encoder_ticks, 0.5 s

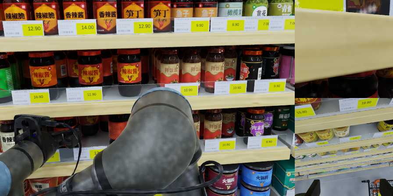R joints -73 -54 -112 -78 83 16, 371 -458 -124, 49 1 -87, -1 -100 -2, 88. L joints -4 -107 -107 34 -9 0, 424 774 -87, 97 -24 2, -24 -97 0, 76. Camera -376 527 236, 96 2 -29, 2 -100 -1
1220,1438,778,1163,2997,2230,88,2004,836,826,2438,1943,2043,76

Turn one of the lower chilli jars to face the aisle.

1220,1438,778,1163,2997,2230,88,1994,799,879,2413,1882,2049,54
